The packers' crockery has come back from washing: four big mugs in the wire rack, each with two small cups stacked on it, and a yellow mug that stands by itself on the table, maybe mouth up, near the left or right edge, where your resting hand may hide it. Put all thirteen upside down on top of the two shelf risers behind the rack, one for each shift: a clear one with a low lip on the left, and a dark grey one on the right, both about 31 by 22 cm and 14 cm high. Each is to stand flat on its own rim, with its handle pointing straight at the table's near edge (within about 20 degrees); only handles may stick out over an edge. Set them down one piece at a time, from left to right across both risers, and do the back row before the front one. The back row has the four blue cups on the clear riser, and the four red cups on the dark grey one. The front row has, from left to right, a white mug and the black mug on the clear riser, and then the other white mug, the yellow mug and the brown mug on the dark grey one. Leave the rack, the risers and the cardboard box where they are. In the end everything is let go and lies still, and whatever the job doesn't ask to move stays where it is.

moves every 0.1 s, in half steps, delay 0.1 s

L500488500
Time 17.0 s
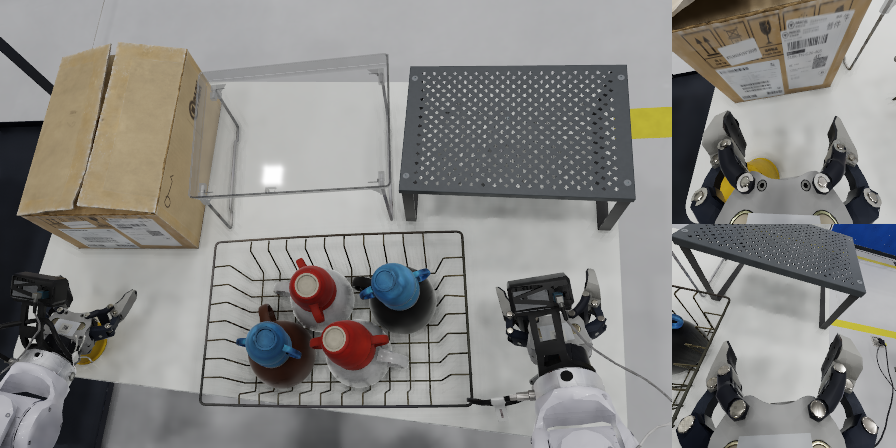C567 R534695304497537593599486509108e536637174 L367702310511542590598510483107e353639183

L500478500
L500450500
L502430500
L528438501500506500500
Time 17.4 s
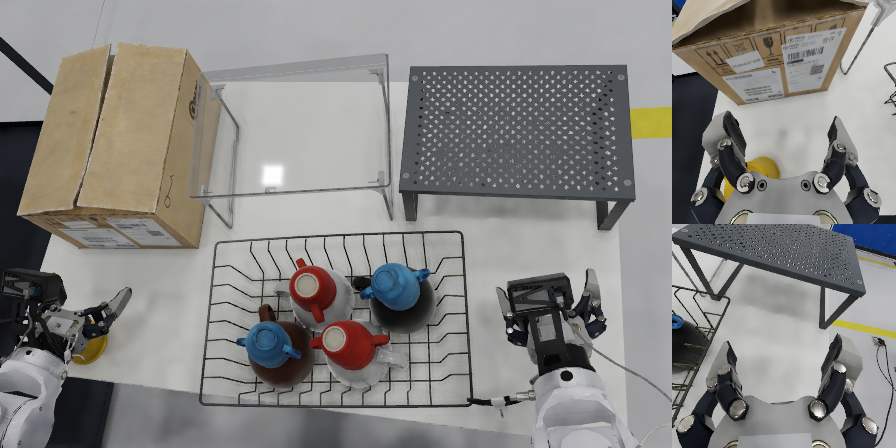C567 R534695304497537593599486509108e536637174 L368694310511543590598509483107e352638182

L552460498498512500500
L592474492496520498500
L620478489494526498500
L636478490494530498468
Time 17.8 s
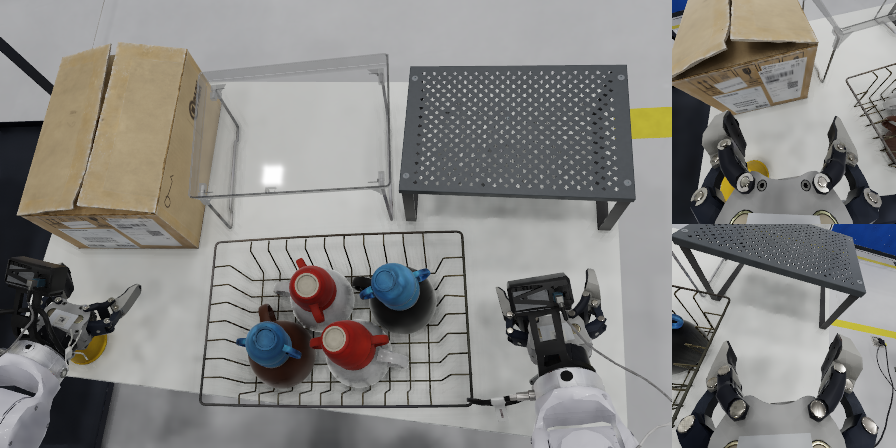C567 R534695304497537593599486509108e536637174 L384688308522546586595509471107e350637182

L638476492496530498468
L638476492494530496475
L638476490494530496491
L638474492496528498500
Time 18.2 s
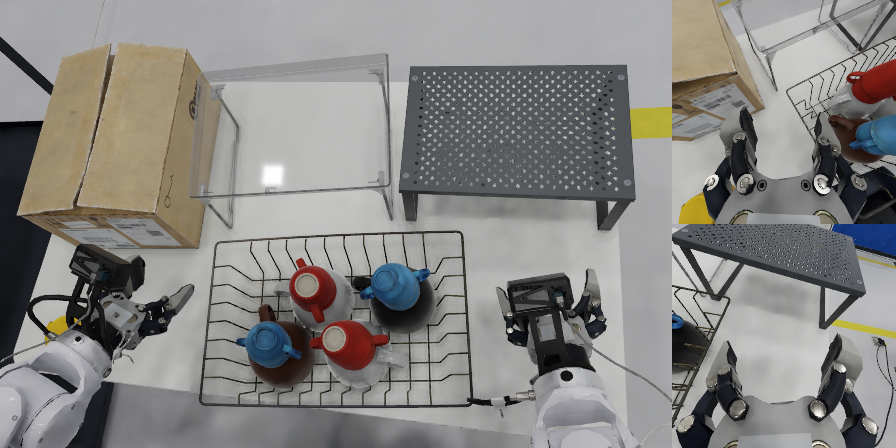C567 R534695304497537593599486509108e536637174 L411684306540550577587506451076e352642189

L640476490494528500500
L640474490494530498500
L640472492496530498500
L636478492494528500500
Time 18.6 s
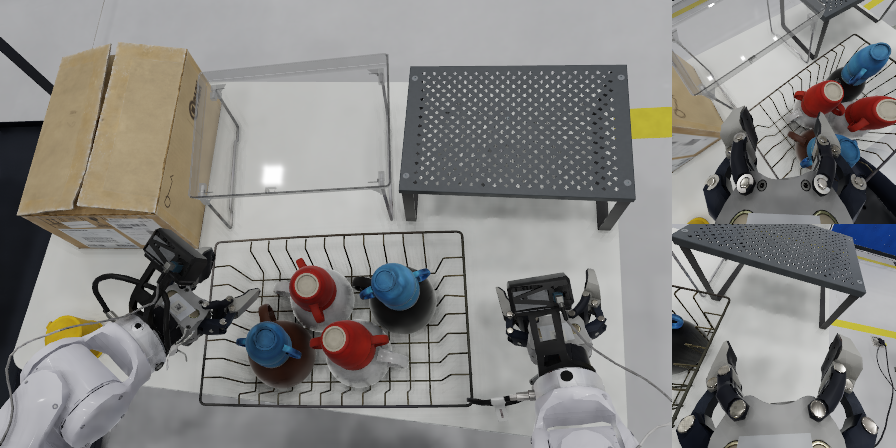C567 R534695304497537593599486509108e536637174 L439680304554554565575503434076e360649200

L638478490494528500500
L636484490496530502500
L636492488494530502500
L616506491494524502500
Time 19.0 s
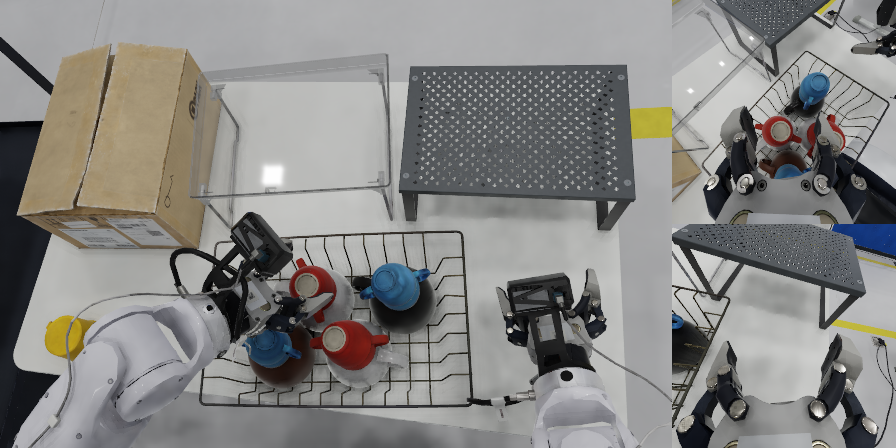C567 R534695304497537593599486509108e536637174 L466677302565557550560501420076e373654213

L600516494496522502500
L562518495496514502500
L532512497498506502500
L510508498
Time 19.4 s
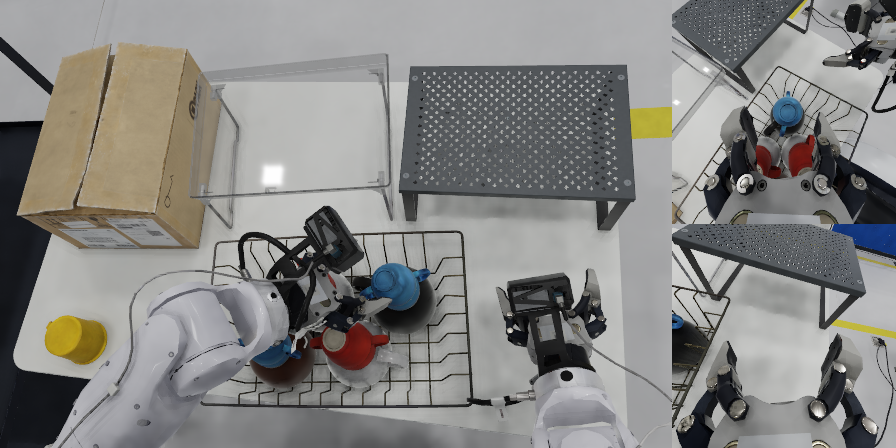C567 R534695304497537593599486509108e536637174 L480680301569559542552499415076e382655221

L504502498
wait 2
L502504500
L502506500
L506516502
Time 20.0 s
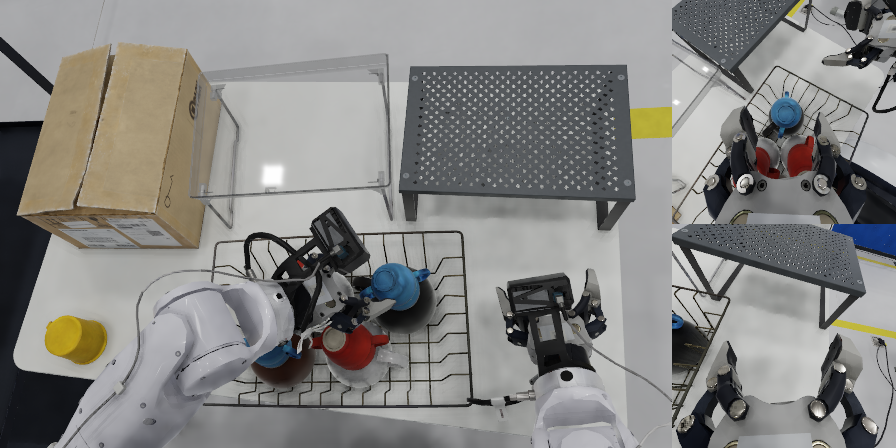C567 R534695304497537593599486509108e536637174 L481680301569559541552500414076e382655221

L512526503
L514540505
L516546507
L514544507
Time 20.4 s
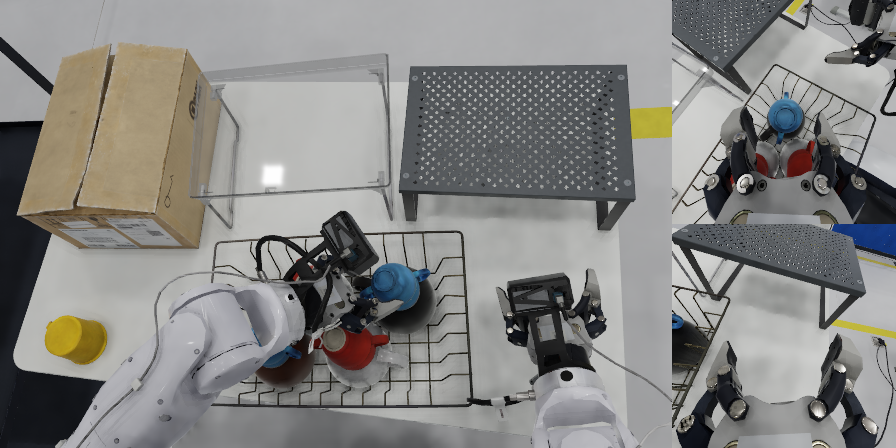C567 R534695304497537593599486509108e536637174 L484687302569559541551500414076e384655222

L512536505500500502500
L508522504
L504512500
L502504500500498500460
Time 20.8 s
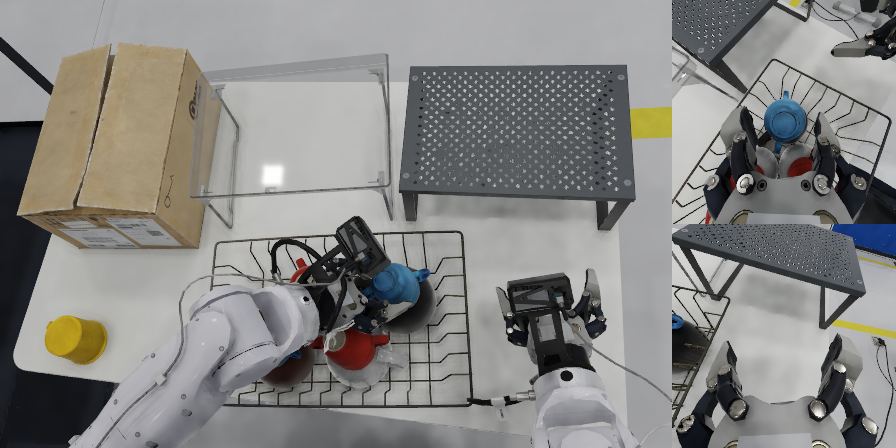C567 R534695304497537593599486509108e536637174 L485692303569559541551500414076e385655223

L500502500500498500460
L502500498500500500463
L500502498500500500479
L500500500500500500479
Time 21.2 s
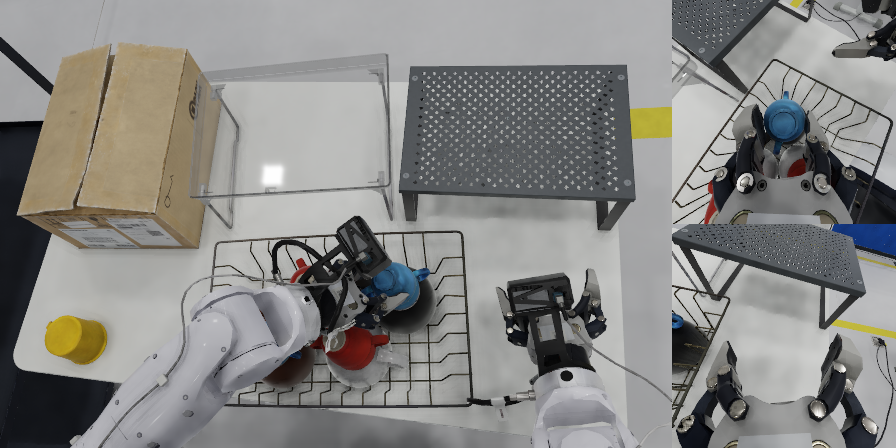C567 R534695304497537593599486509108e536637174 L485692303569559542552500415052e385655223

L500500500500500500479
L500492500
L500484500
L502456500
L502434500
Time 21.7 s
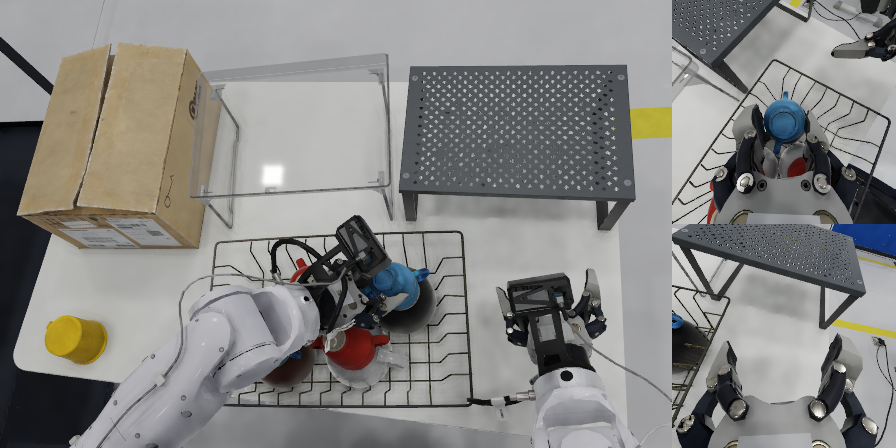C567 R534695304497537593599486509108e536637174 L485689302568561541552500414052e386655223

L502440504
L500462506
L500482504
L502490504
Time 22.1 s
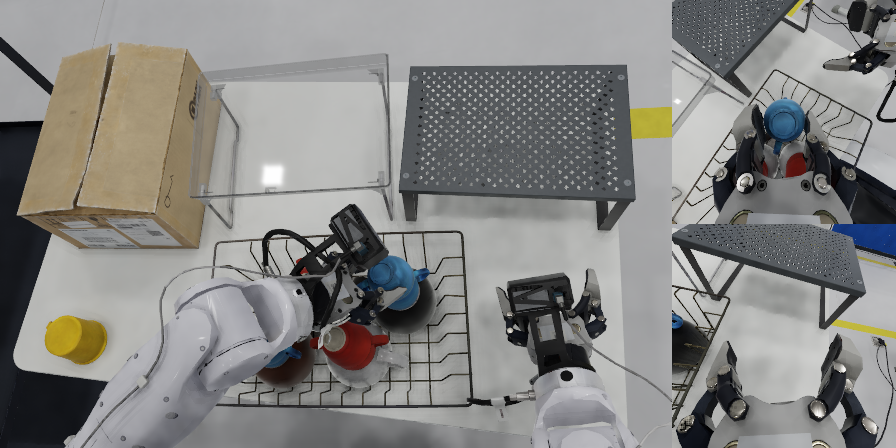C567 R534695304497537593599486509108e536637174 L485682302568560542552500415052e386655223

L500494504
L500494504
L500494504
L500494504
L500496502
hold
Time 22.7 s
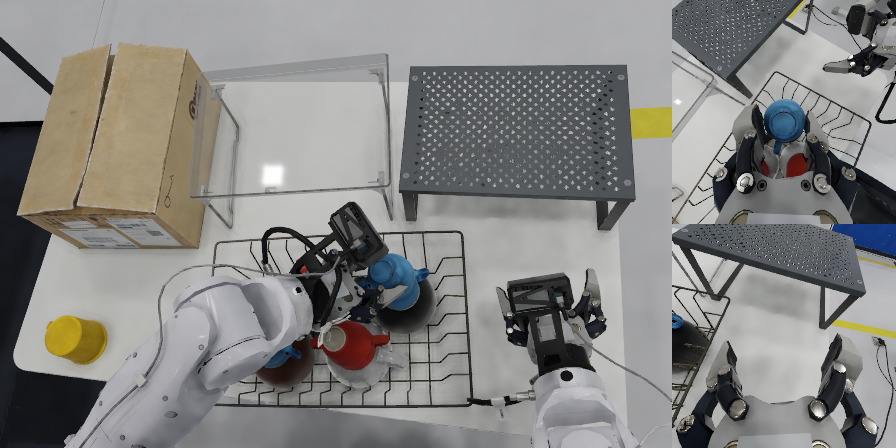C567 R534695304497537593599486509108e536637174 L485681303569559542552500415052e387655223

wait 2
L494498506500498502490
L491498512498496502490
L468490539498484502490
L449484564498474504490
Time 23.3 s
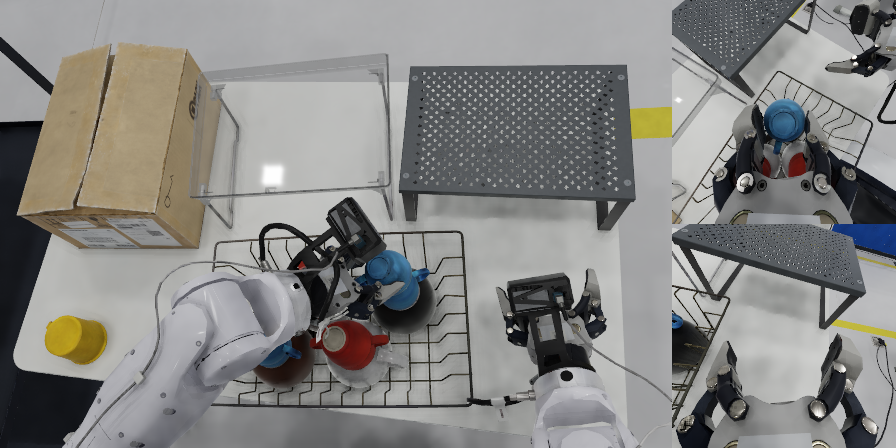C567 R534695304497537593599486509108e536637174 L483680306566561544556500417052e387655224

L430478587496464504490
L420474600496460504490
L415472606496458504490
L415474604494458504490
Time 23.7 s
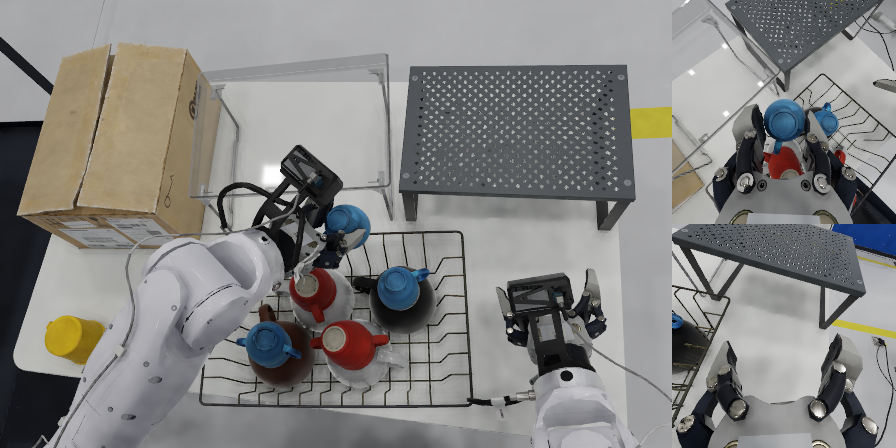C567 R534695304497537593599486509108e536637174 L467675325549564559576500436052e390654229

L415476604492458504490
L415476606492458504490
L415476606492458504490
L415476604492458504490
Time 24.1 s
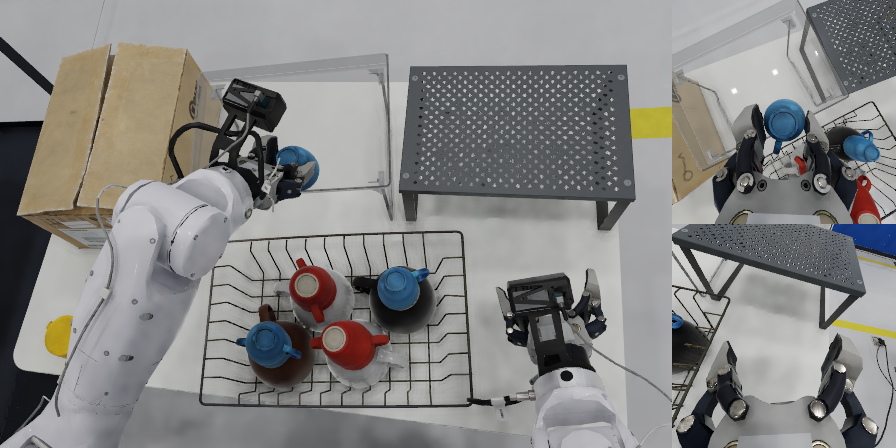C567 R534695304497537593599486509108e536637174 L449670346528569566592500462052e395650241

L415484604492458502490
L414492602492458502490
L412510600492458502490
L414522602492458500490
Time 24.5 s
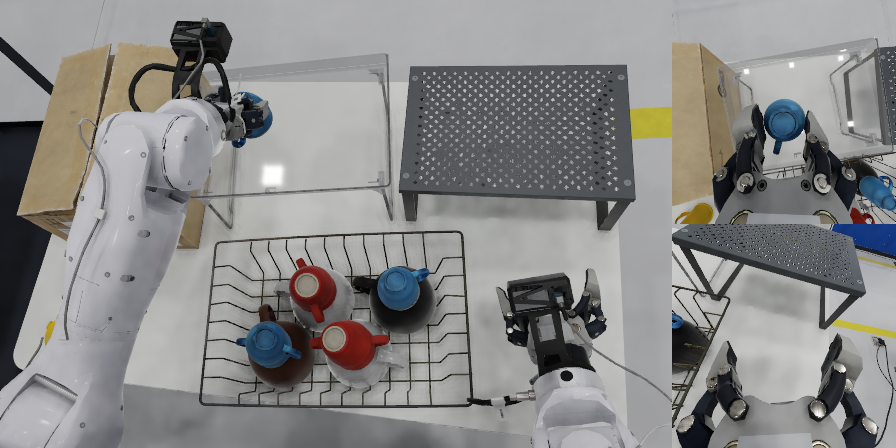C567 R534695304497537593599486509108e536637174 L432668367506573568600500491052e399641255

L424530588492464500490
L435530573492470500490
L460522544494480500490
L479514521496490500490
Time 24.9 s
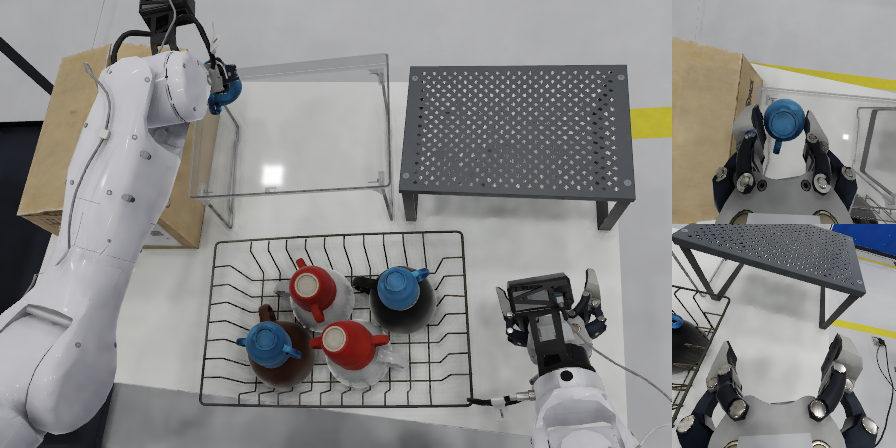C567 R534695304497537593599486509108e536637174 L419673382491576565599500513052e401631267

L494508508
L496504502
hold
hold
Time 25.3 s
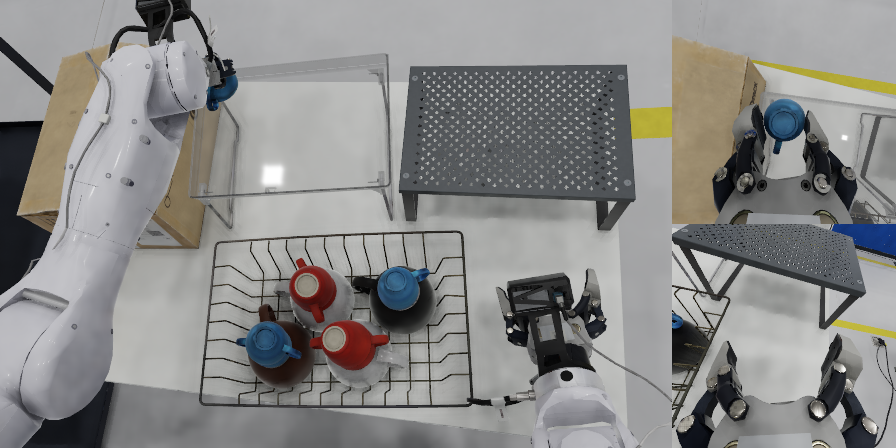C567 R534695304497537593599486509108e536637174 L419673383491576564599500515052e401629269

hold
L498506498
L498508498
L498520498
L498532498
L498538496
L500538496
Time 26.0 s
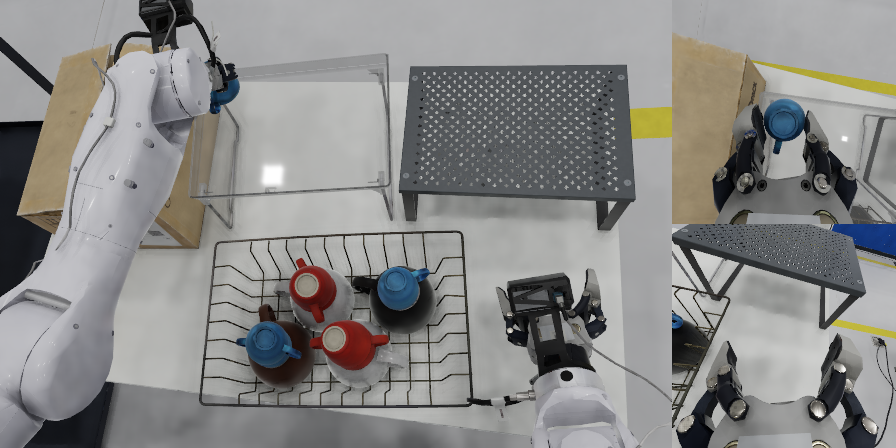C567 R534695304497537593599486509108e536637174 L418678383491576564599500515052e401629269

L500526498
L500516498
L500504500500500500514
L500502500500500500508
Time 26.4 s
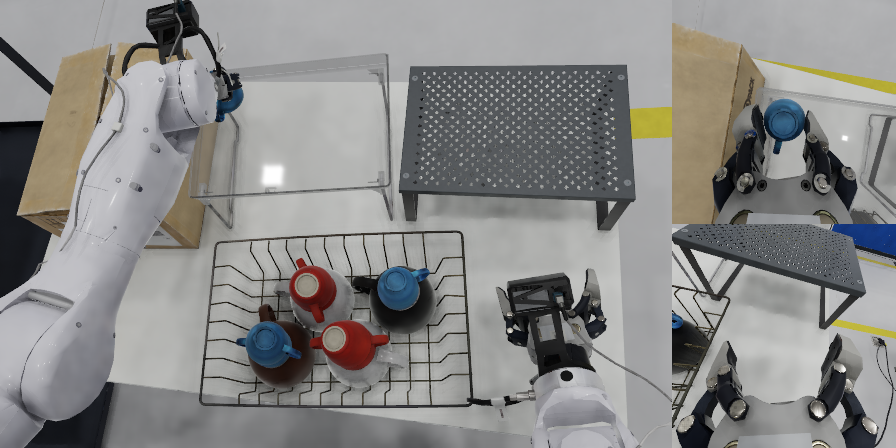C567 R534695304497537593599486509108e536637174 L418682383490576564599500515052e402629269

L500502500500500500506
hold
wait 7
R500488500 L500490500
R500478500 L500482500
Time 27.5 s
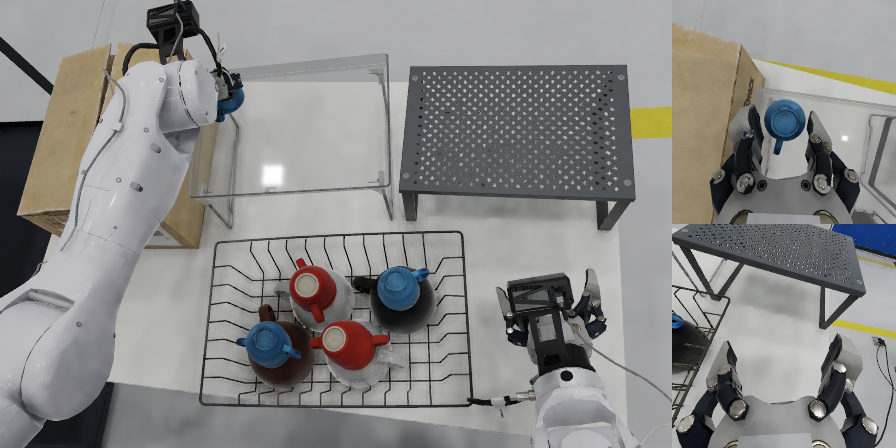C567 R534694304497537593599486509108e536637173 L418681383491577563599500515059e402629269

R500452500 L498444498
R500432498498498500500 L496416496
R488446501492486498500 L481402481508504502500
R476470499486476499500 L468410459512506501500
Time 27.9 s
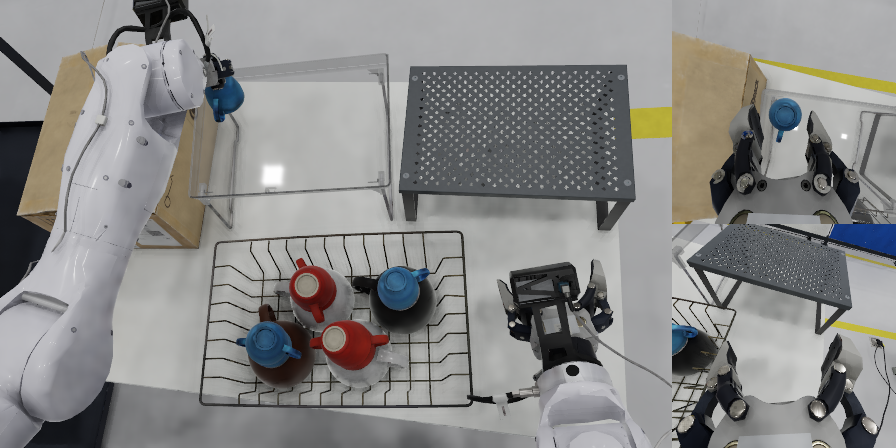C567 R533684304493540591598487513108e540634172 L417667381491576564599500514059e399633265

R462488500476462495500 L449452426516508503500
R450496500468452491500 L438482405518512503500
R448494506467446487462 L429508389516512501540e420584377
R446492508467444483462 L427508389518512501540
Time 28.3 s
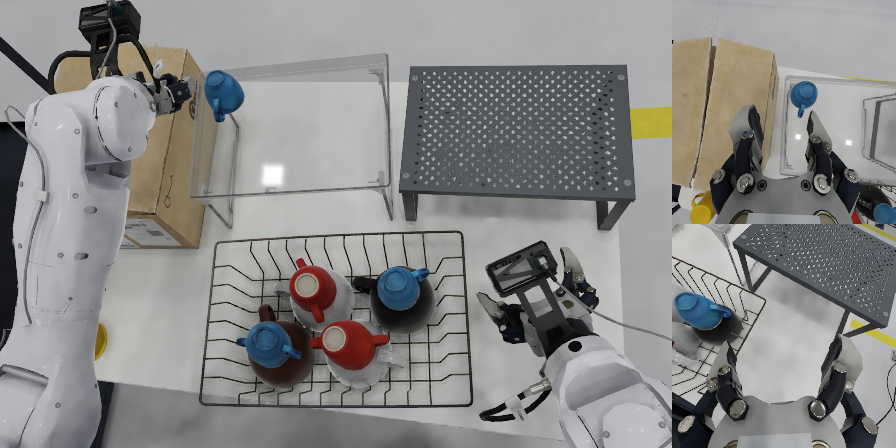C567 R522685303467560573588491547097e552629181 L405662363496568573600499506067e388646248

R448494508469444479473 L425512389520512503539
R446492510471442477491 L425514387520512501521
R449492512475444473500 L425522385518512501509
R449490516479444469500 L423528385516510501500
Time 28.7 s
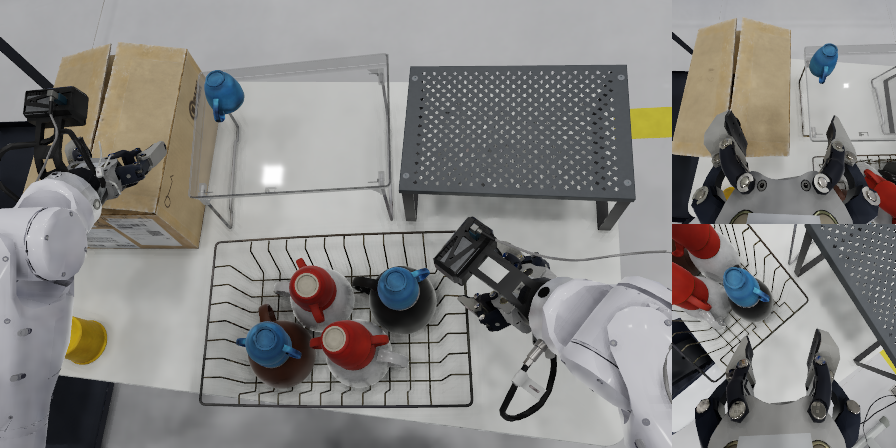C567 R510686301455581538559495581070e562627202 L391664342504556583600499496106e373653218

R445490517483444469500 L423548385516510499500
R443488521487444469500 L423562385516512499500
R439488517488444466500 L429568397510508502500
R437488517492444464500e468482628 L438562413508506502500
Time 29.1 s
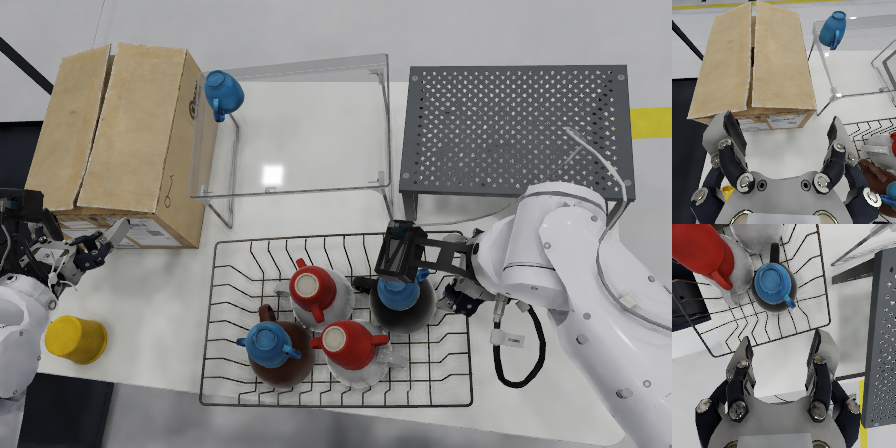C567 R500686301468594508520498598070e559627226 L377674320511545589599499488106e364647189

R437490515496442464500e466472624 L463542444504504500500
R445492515498442460500 L476528467500502502500
R447492514502450466500 L494506490
R457492514507456472500 L496506496
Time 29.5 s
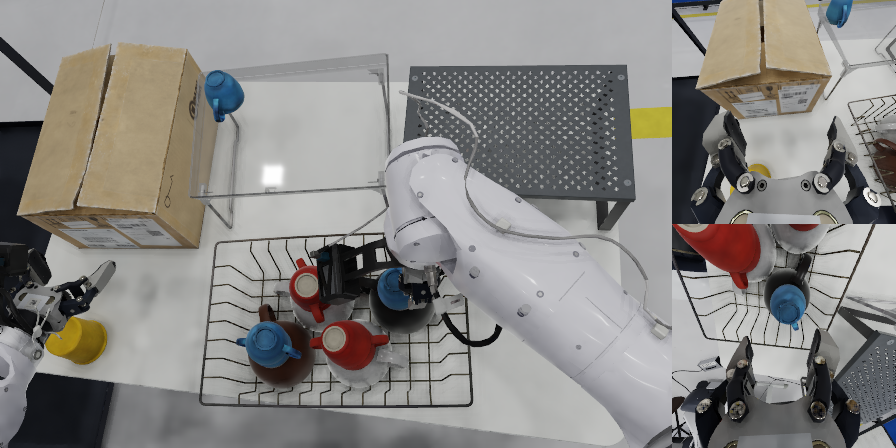C567 R488686302492600497481501598070e552622247 L372680313513542590599500485106e362642179

R476494511505474482500
R488494507504488490500e490462537
R498496504502496496500e499474520
R502496506
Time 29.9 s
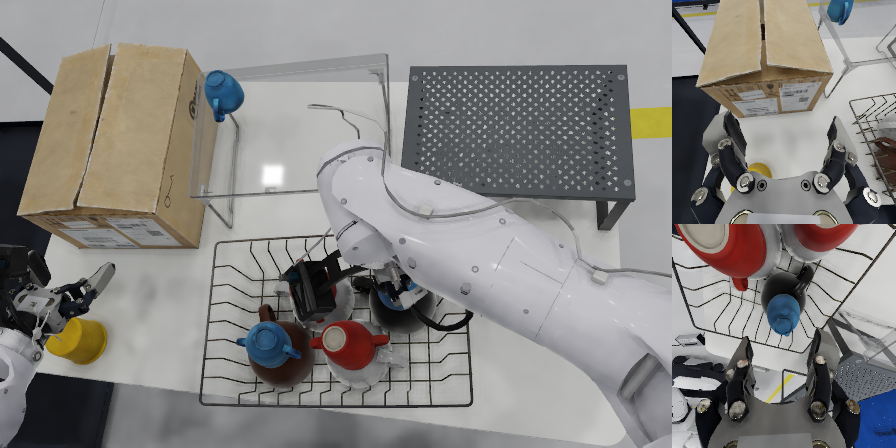C567 R485686303501600499469501595070e548615257 L372680313513542590599500485106e362641179

R502498504
hold
hold
R502502500
R502506500
